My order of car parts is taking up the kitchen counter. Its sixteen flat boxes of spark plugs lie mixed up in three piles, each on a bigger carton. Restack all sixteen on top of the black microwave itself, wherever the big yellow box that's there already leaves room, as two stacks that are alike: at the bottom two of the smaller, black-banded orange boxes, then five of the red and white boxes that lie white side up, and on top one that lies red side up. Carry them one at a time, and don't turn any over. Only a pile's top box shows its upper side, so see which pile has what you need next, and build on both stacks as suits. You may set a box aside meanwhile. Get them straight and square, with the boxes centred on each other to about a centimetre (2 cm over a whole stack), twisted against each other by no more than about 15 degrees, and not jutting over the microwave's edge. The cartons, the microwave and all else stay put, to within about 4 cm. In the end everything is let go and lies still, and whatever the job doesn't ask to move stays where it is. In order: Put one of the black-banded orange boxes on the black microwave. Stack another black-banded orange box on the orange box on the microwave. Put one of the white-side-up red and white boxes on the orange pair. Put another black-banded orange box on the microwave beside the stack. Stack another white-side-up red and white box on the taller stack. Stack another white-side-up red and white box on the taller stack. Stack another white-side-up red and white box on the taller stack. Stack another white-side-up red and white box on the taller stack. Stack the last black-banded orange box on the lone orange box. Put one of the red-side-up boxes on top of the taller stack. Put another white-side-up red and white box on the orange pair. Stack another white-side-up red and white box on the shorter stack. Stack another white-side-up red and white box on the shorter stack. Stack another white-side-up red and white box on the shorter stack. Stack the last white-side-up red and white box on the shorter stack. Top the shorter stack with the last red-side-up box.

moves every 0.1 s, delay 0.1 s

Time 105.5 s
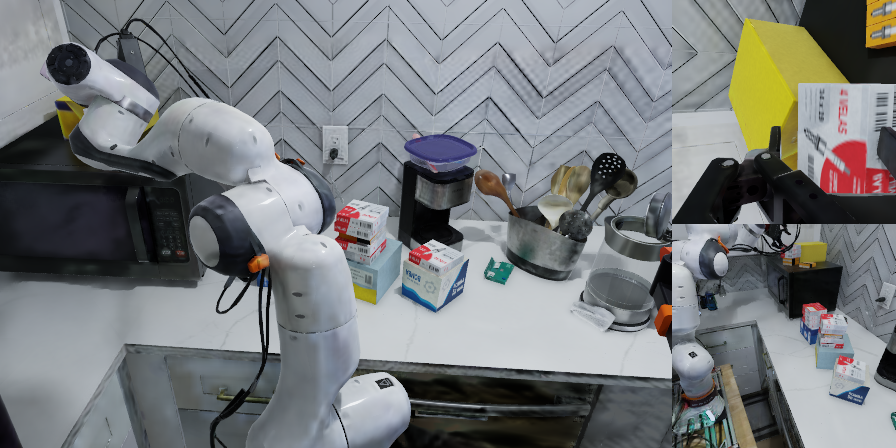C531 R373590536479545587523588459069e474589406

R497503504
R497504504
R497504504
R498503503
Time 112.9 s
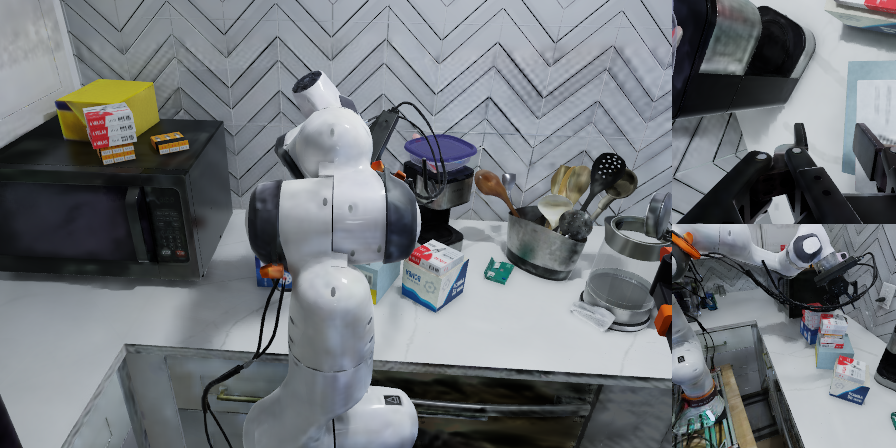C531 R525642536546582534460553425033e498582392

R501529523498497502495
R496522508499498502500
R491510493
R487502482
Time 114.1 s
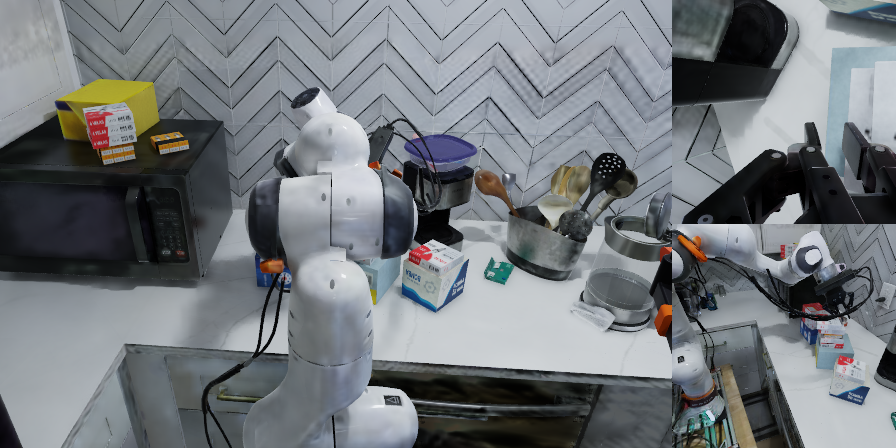C531 R522650534544583533461551423024e497582393

R481464463517499492518
R470465442523499490514
R461477422527499488524
R458488410527498489515
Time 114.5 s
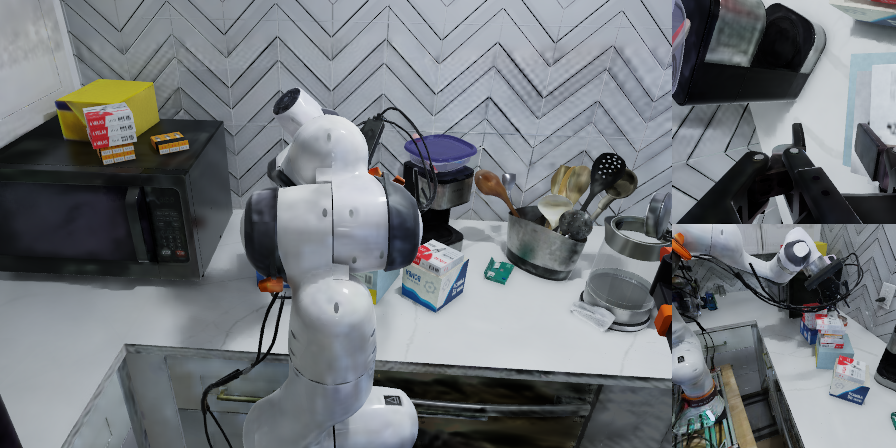C531 R518640529553572545467566433042e497580381

R466508416527498489514
R476524426527498488507
R488539445525499489500
R494547460523499490500
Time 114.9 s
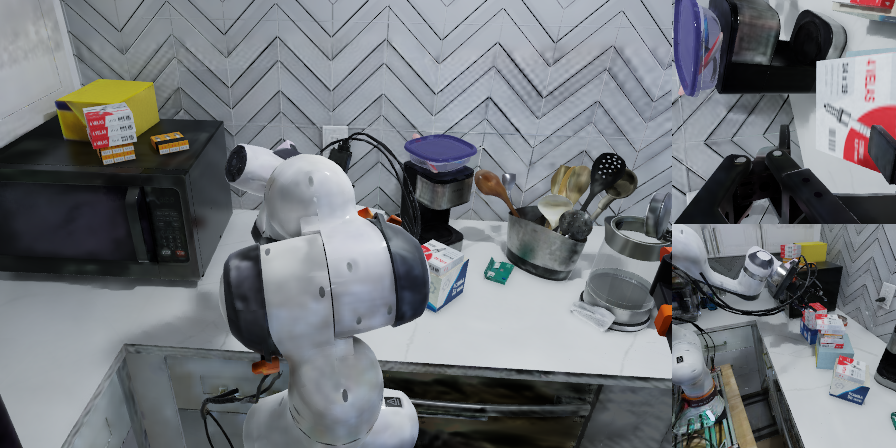C531 R506639510561549563478586454057e495582358

R503545480519499492500
R508540494515499494500
R512525507511499496500
R514514516508500498500
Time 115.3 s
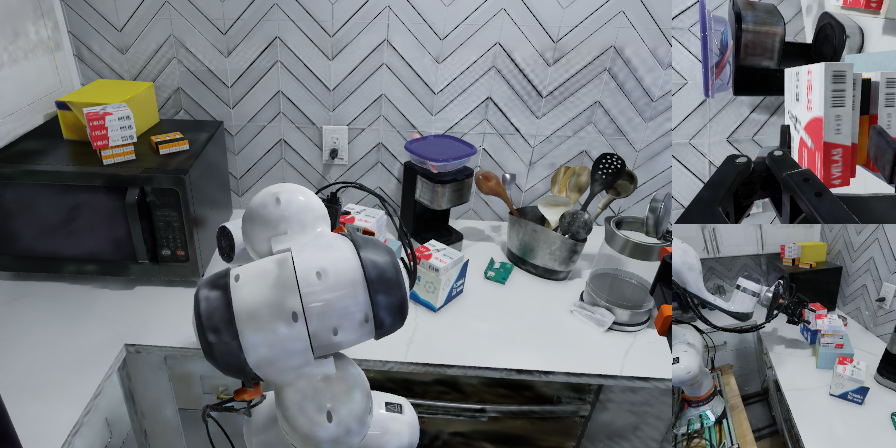C531 R506650505564530571487595471057e490583353

R513505518505501499492
R511500518503501499492
R506497513502501499460
R504497508501501499460
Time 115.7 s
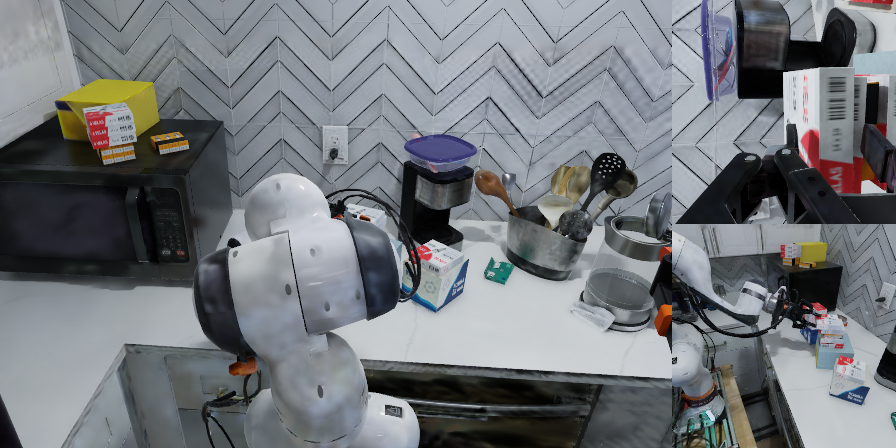C531 R510653510564525573489597477048e489582360

R502496503501501499460
R501495499501501499463
R501490497501501499471
R501487496501501499472
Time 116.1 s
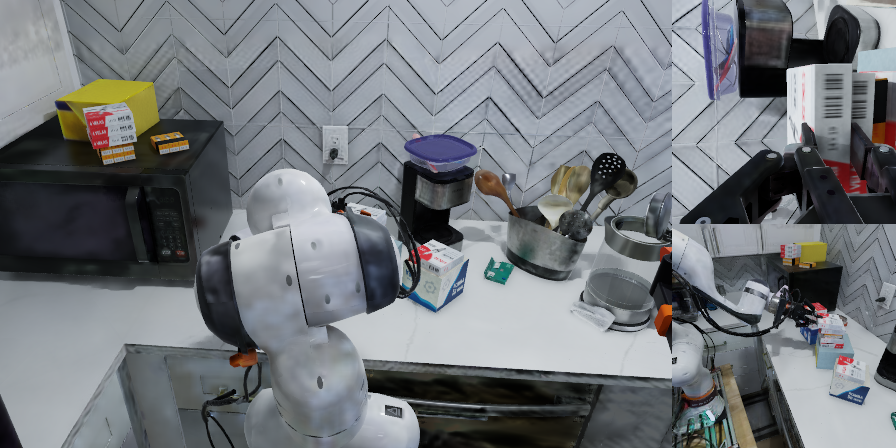C531 R510653511564525573489597477028e489582362

R500477494501501499472
R500468492
R500458489
R499451487499500499475
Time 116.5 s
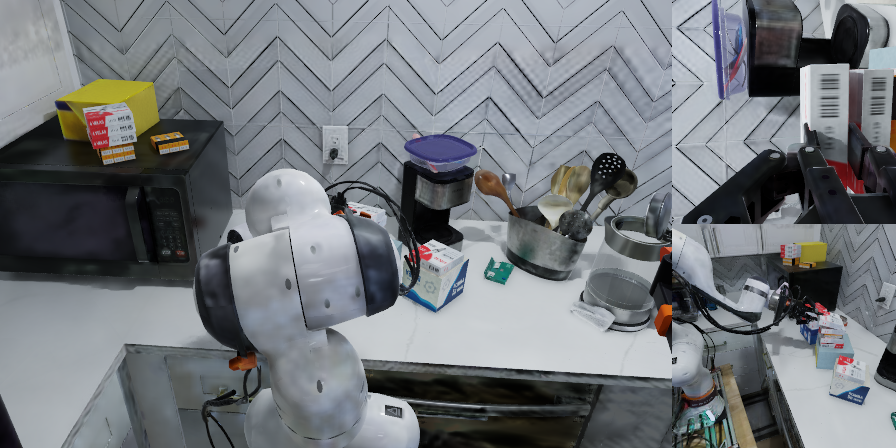C531 R510648512564523573488597479025e489582360

R499461488499499499475
R499473489499499500475
R499487490
R498495492
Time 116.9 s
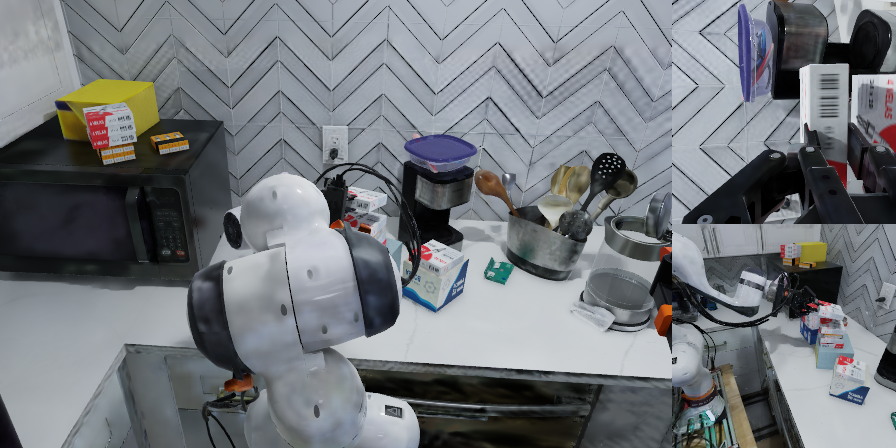C531 R510638511565522573489597480024e488583355

R498497493
R498497493
R499497493
R499497494
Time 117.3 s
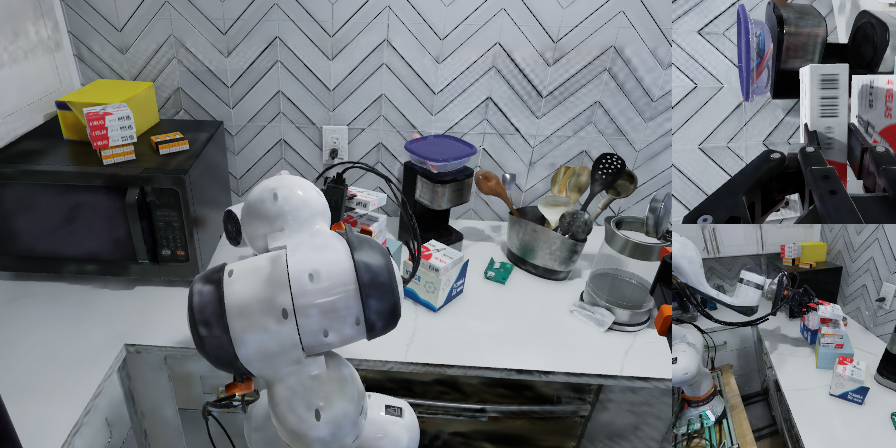C531 R509638510565523573489597479024e488583354

R500499495
R500500497
R500501498
hold
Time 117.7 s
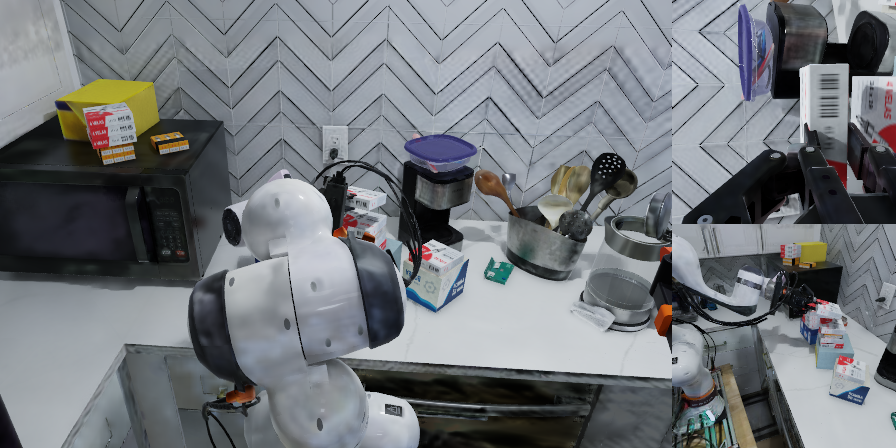C531 R509637509564524573489597478024e489584352

hold
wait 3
R484492505499496500490
R467483508498492500490
R445468513497487499490
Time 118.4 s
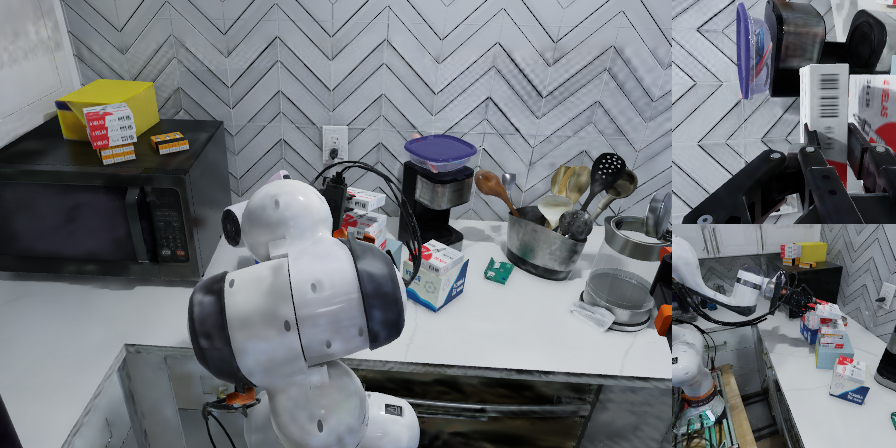C531 R507637509563525574489597477024e489584351

R431456516497484499490
R422449518497482499490
R419448519496481499490
R419449520496481499490
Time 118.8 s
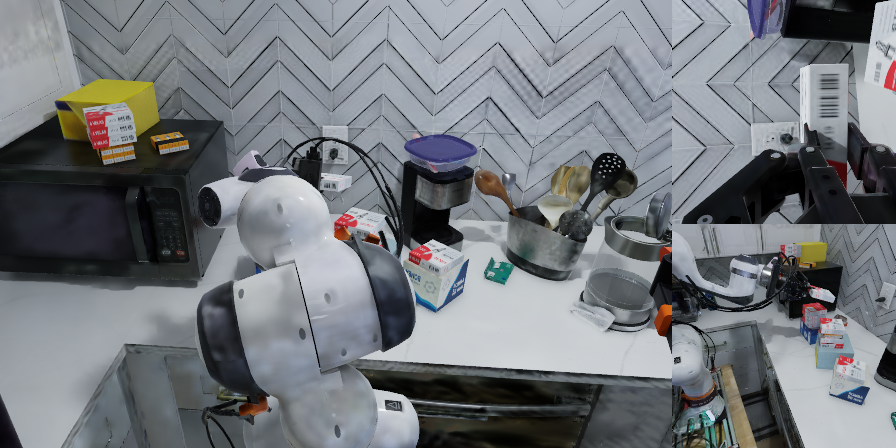C531 R488626512550528582493596472024e492584350

R419451522495481499490
R418454525495481499490
R416456528494481499490
R415458530494481499490
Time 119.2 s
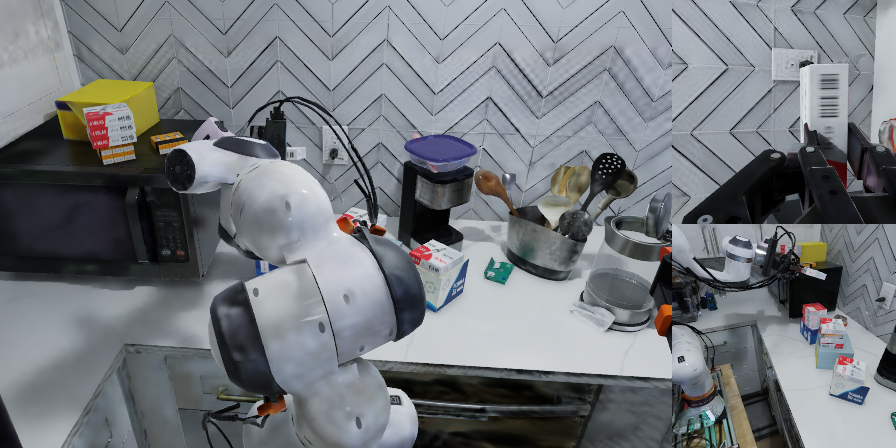C531 R464609514532531590500595468024e494584352

R413459531494481499490
R412460532494481500490
R411461532494481500490
R409462533494481500490
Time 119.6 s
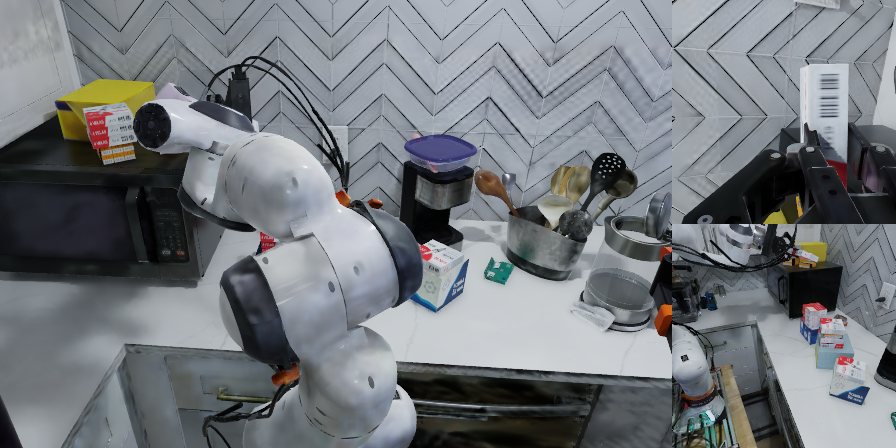C531 R440596519514535593507593464024e495581361

R407463534494481500490
R406465534494481500490
R404467535494481500490
R402472535493481499490
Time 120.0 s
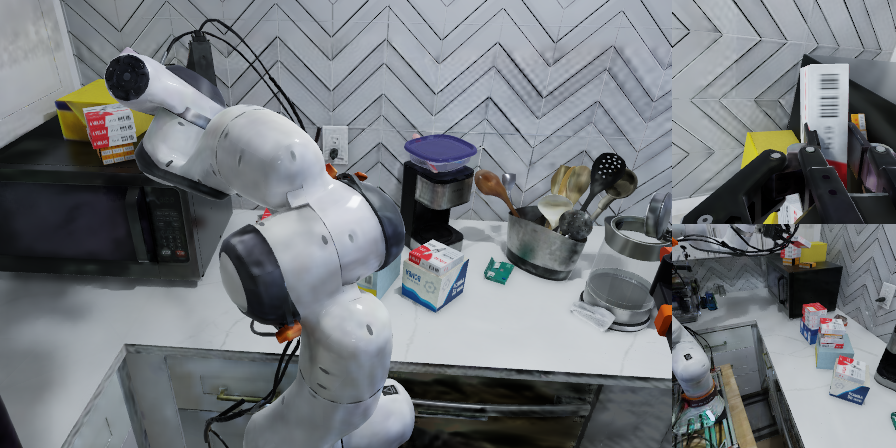C531 R418585523497539592514591462024e493580373

R401476535493482499490
R404485534493486500490
R407493534494489500490
R422506531495494501490
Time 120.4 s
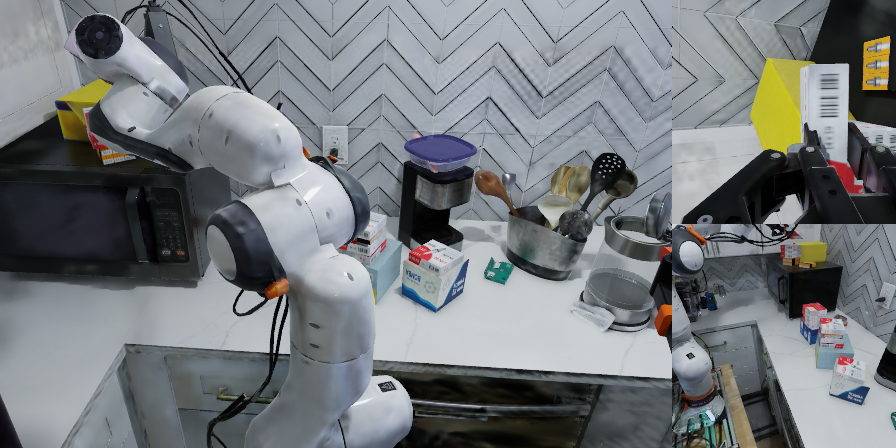C531 R388575528478543588524589462024e483583392

R437516529496497501490
R460523526
R477527523
R490520518499503501490
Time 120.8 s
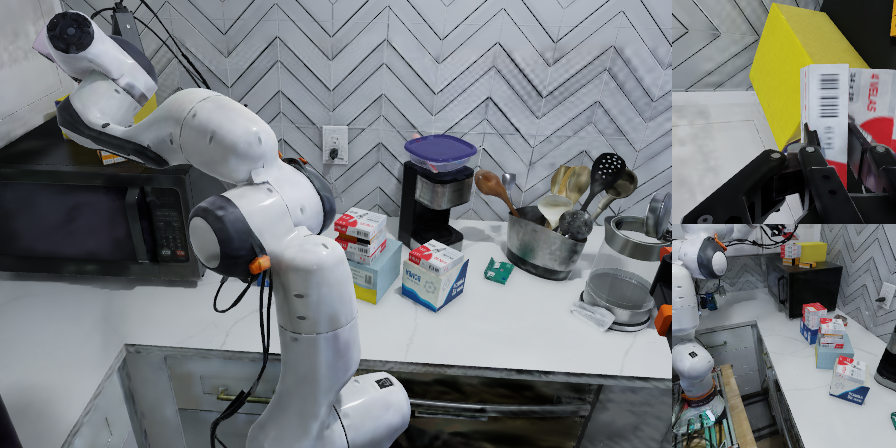C531 R371579533473546584527588461024e474589405

R495511513499504502490
R497504510500503502490
R497501508500503502490
R497502508500503502490
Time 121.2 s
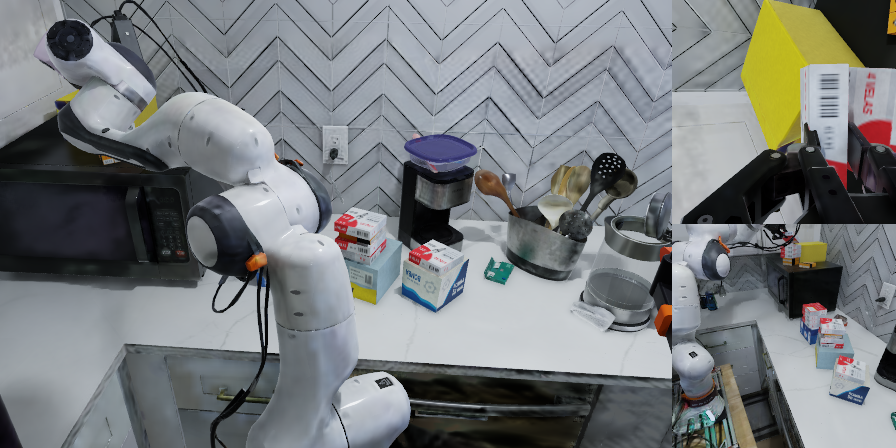C531 R370582535473547584527587460024e473590408

R497503508500503502490
R496504507499503502490
R496504506
R498503503
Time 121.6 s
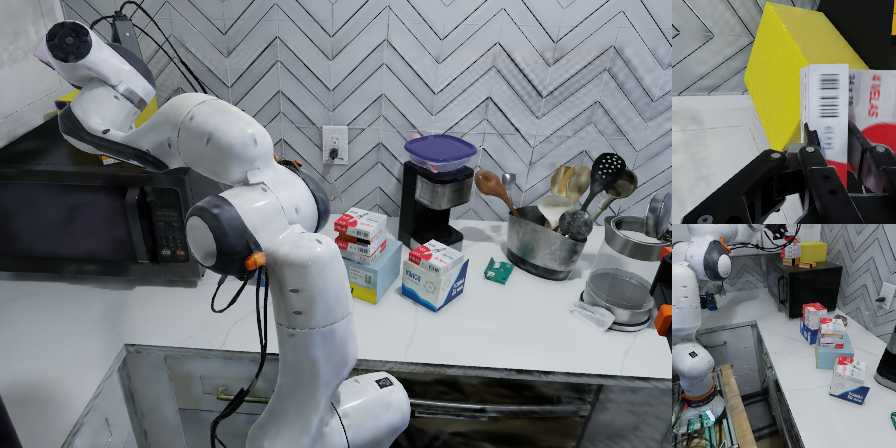C531 R369582536474546585525588460024e472591409

hold
hold
R501498498
R501499498
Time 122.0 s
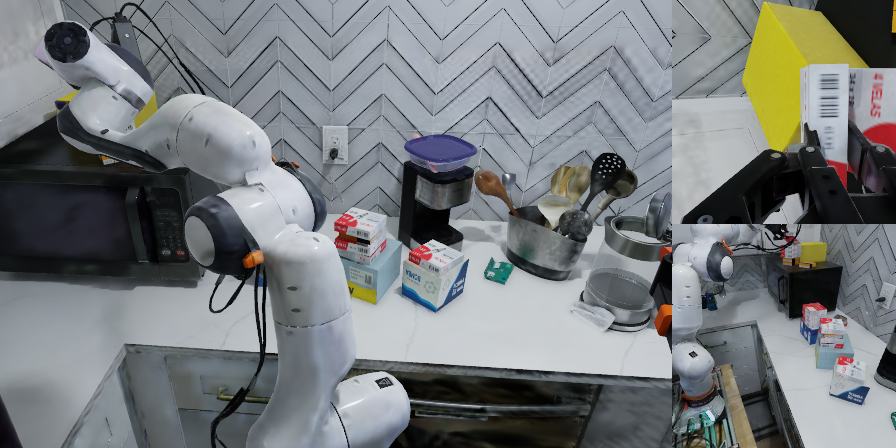C531 R369583537475547585524588459024e471592410

hold
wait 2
R501503501500501499490
R500506502500502499490
R500506501
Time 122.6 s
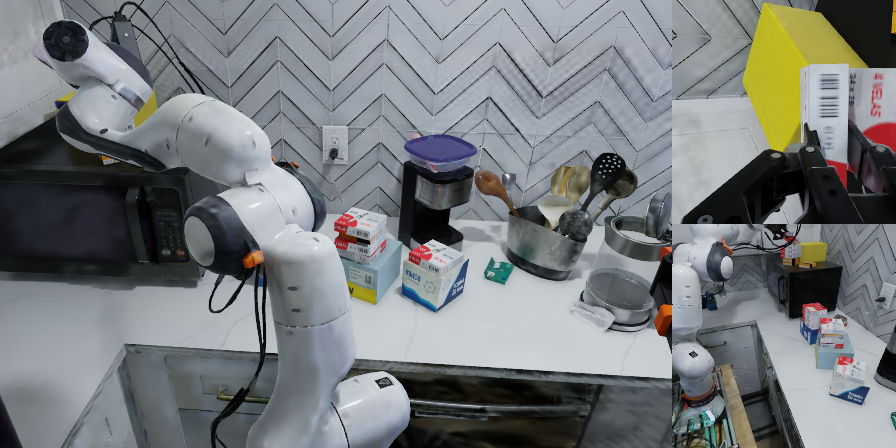C531 R369583537476547585524588459024e471592410

R499506501
R500504499500501500540
R503503497500501500540
R506502491500500500540
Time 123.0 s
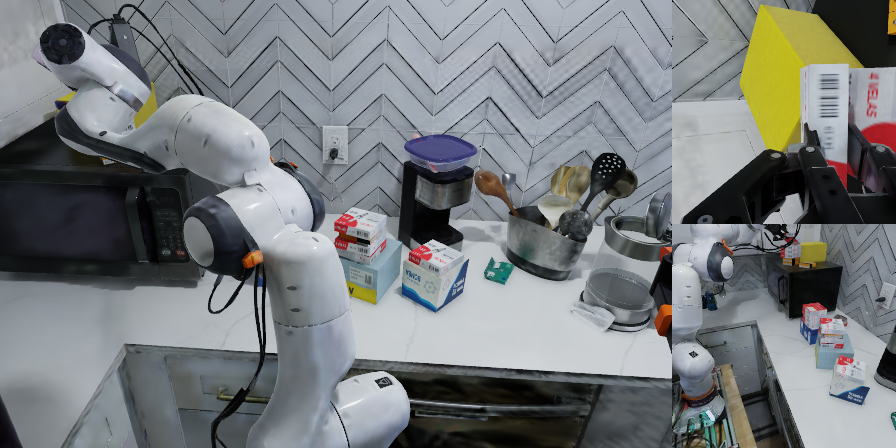C531 R369584537477547585524588458028e471592410

R509503486500500500539
R519504481500500500530
R527505479500500500521
R525506485500500500512
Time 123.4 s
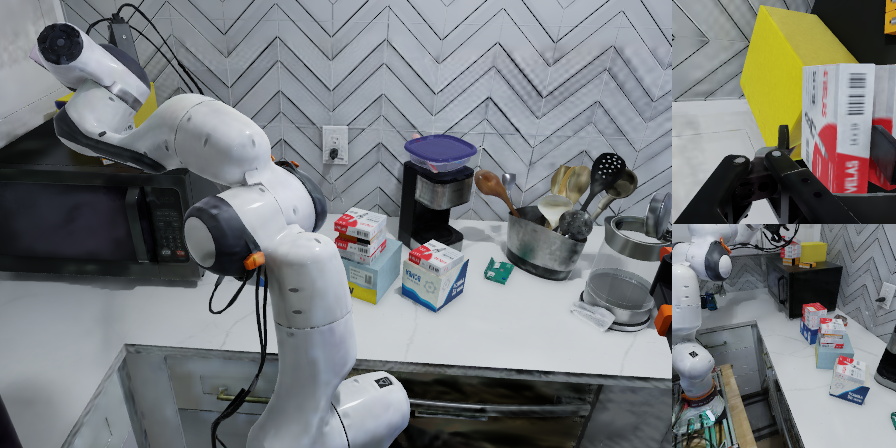C531 R369583535477547585524588459063e472591408

R520508492
R509511503
R499512513
R495512517
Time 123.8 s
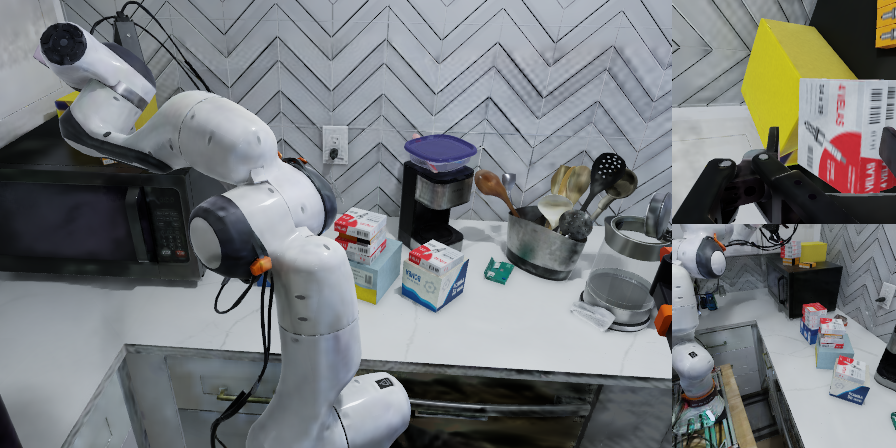C531 R374582533479546586525588459071e475588404

R492510520
R493507517
R494505512
R495504508
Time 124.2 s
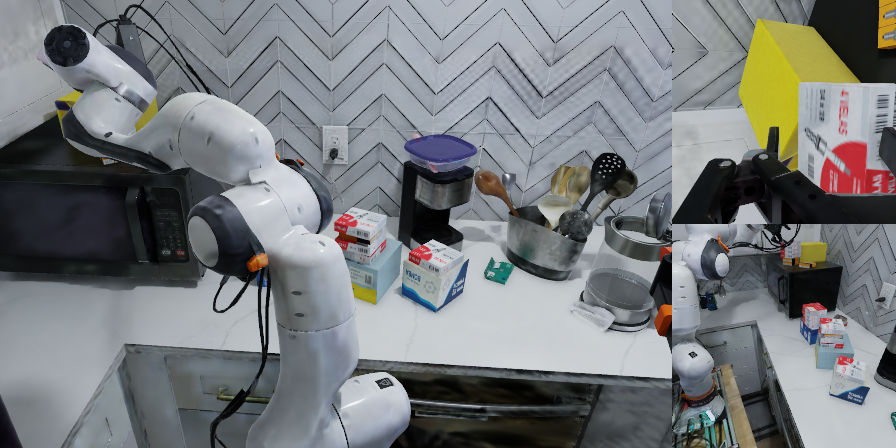C531 R373584536479546586523588458071e473590407

R496503505
R496503504
R496503503
R496504503
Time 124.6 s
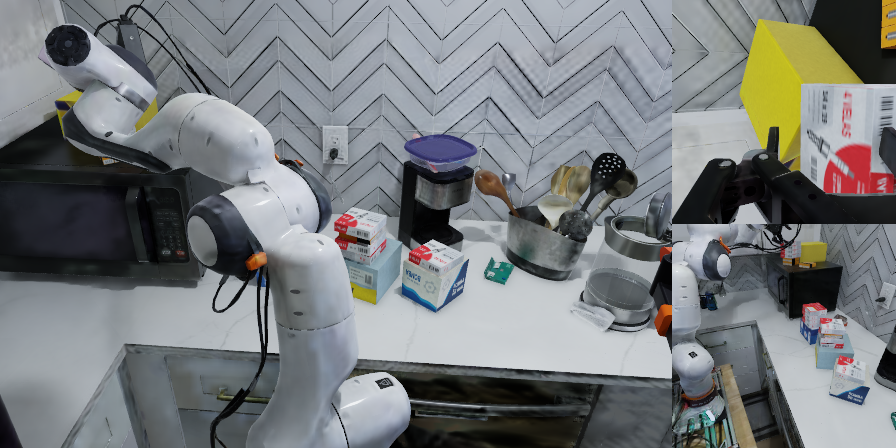C531 R373584537478546586523588458071e473590408

R497504503
R497503502
R498503501
hold
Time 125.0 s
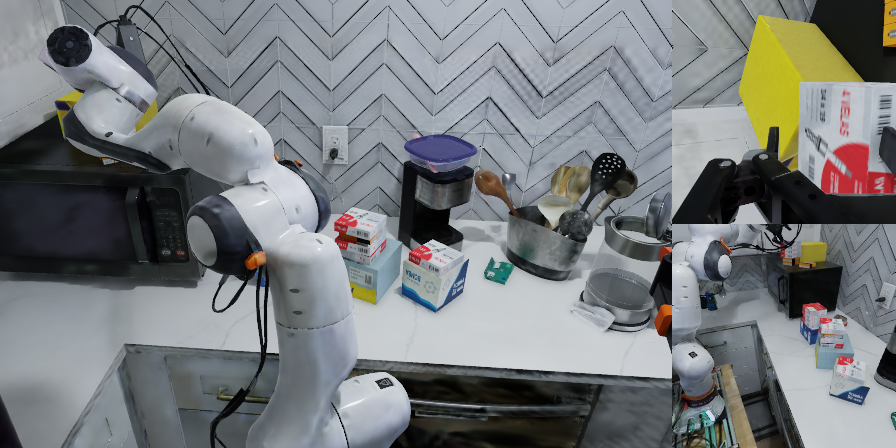C531 R372585538477547586524588459071e473591409

hold
hold
hold
R505498493
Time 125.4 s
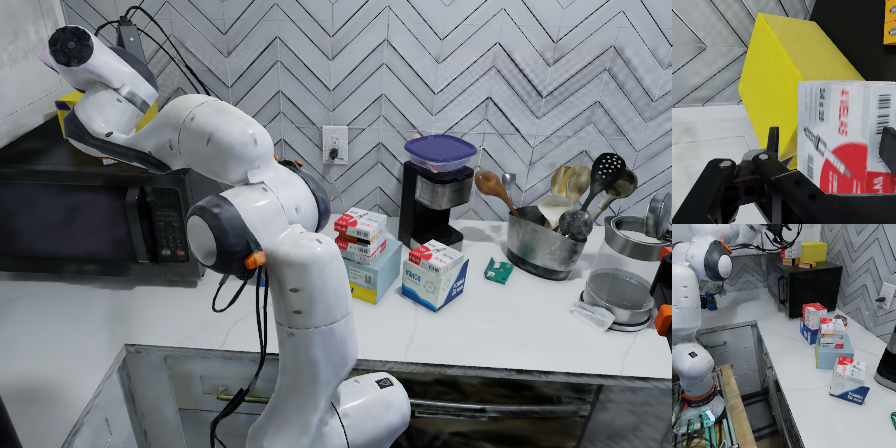C531 R371585538477547585524588459071e473591409

R509497486
R518488471500500500517
R527481457500500500517
R544491458499505499514
R559506465497510498505
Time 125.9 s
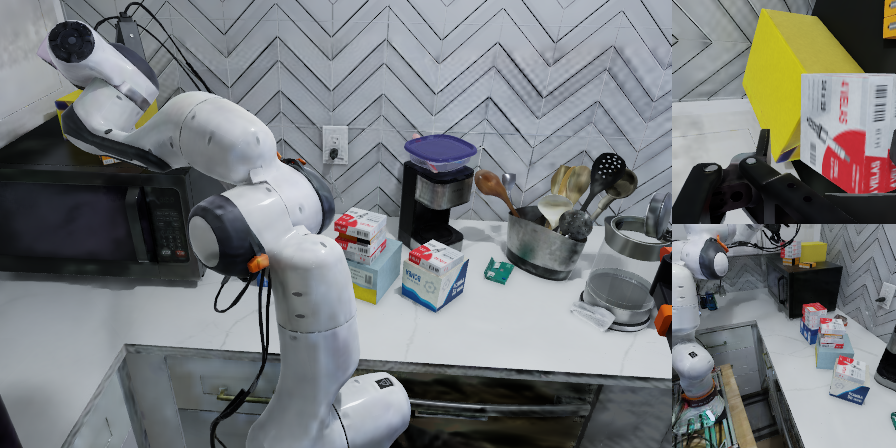C531 R373581533475546585523588459085e475589405

R577527473495516498500
R591541478492521498500
R599548477491523498500
R603549474491524499500
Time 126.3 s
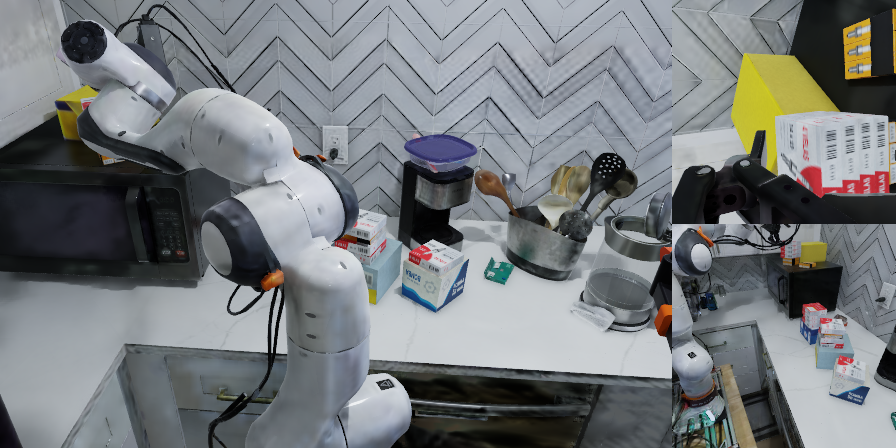C531 R390584529485550586519586453088e483583394

R604549471491525499500
R603548469491525499500
R602548468492525499500
R601547468492525499500
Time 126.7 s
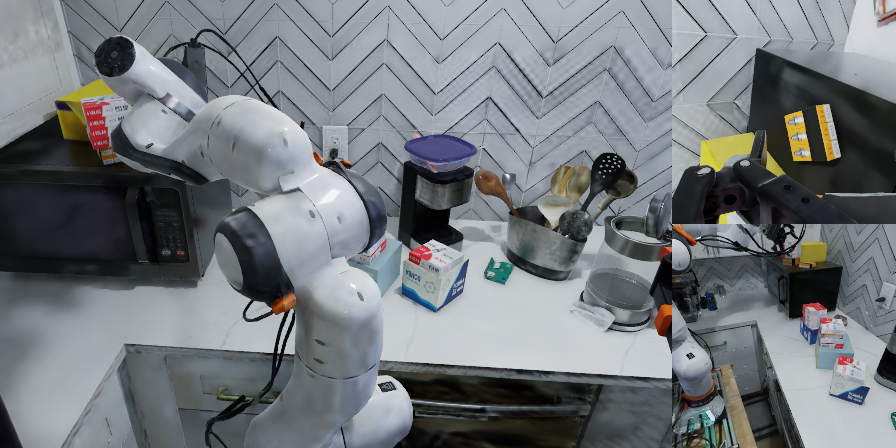C531 R416596526503557582509582443088e490580382

R601547469492525499500
R600547469492525499500
R598546470493525499500
R597545470493525499500
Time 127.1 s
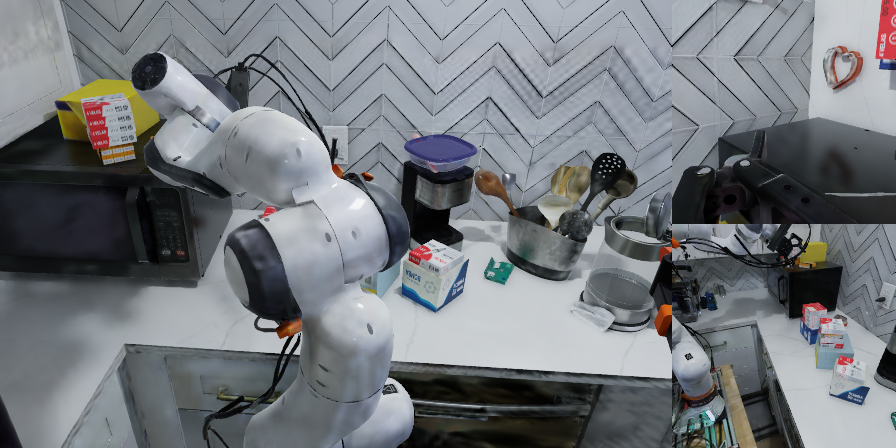C531 R443609522521564574496576436088e494580373

R596545469493525499500
R596544469493525499500
R595543469493525499500
R594542470493525499500
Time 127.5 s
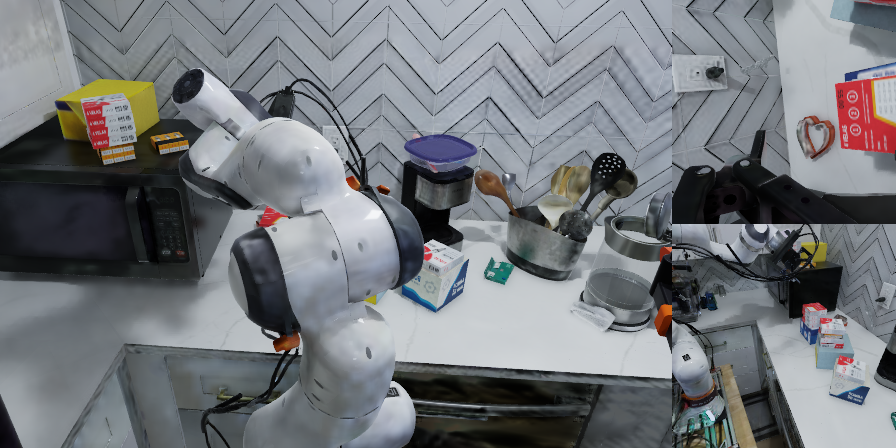C531 R470621518536569563481571432088e497580368

R589540471495522499500
R584538471496519498500
R570531473498513498500
R558525476500508498500
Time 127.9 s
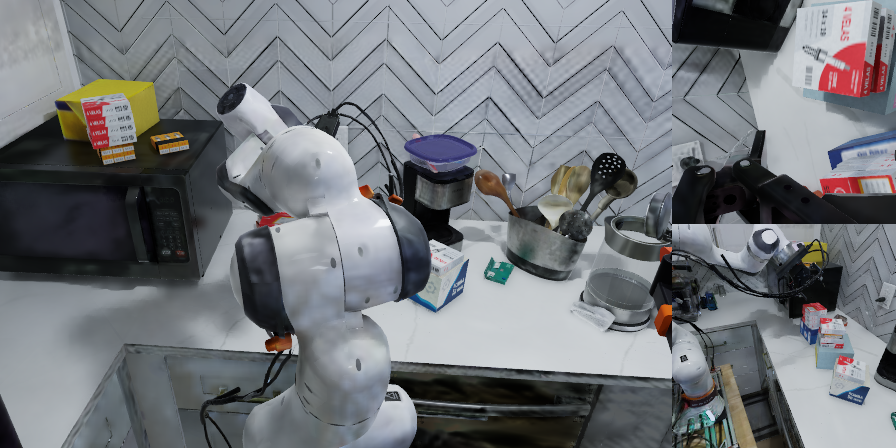C531 R495633514546574550468566432088e498580366

R538514480502505497500
R523507483502503497500
R512503485502502497500
R508501487502501497500
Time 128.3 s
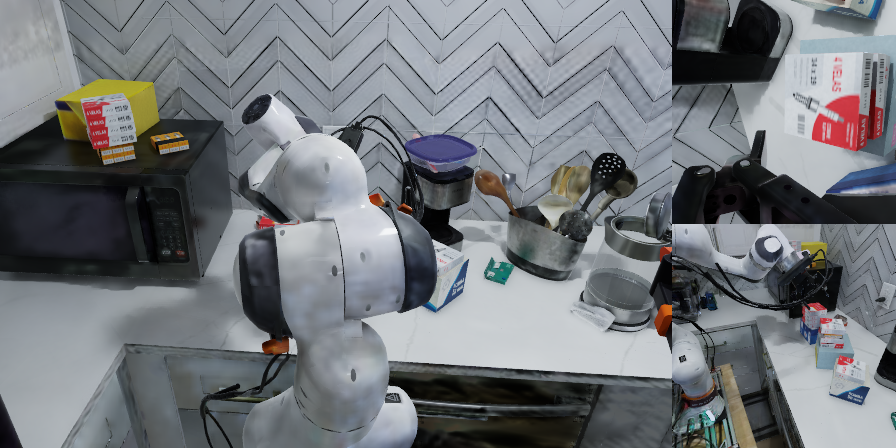C531 R505637512547575547465565432088e499581364

R508501489502501497500
R508501489502501496500
R508501490502502497500
R505500492502502498500
